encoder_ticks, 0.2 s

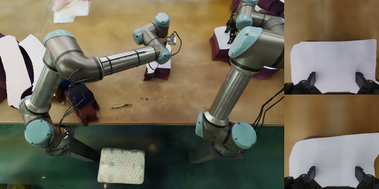R joints 71 -60 88 -119 -90 -111, 671 -561 100, 1 0 -100, -100 -3 -1, 88. L joints 32 -47 66 -110 -89 -142, 525 -103 99, 2 0 -100, -99 10 -2, 88. Camera -194 -20 1095, 41 2 -91, 1 -100 -1
2855,1365,3049,695,1029,785,88,2417,1514,2799,799,1032,436,88

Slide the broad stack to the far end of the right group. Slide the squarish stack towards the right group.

2836,1384,3021,709,1027,775,87,2405,1528,2780,810,1031,425,88
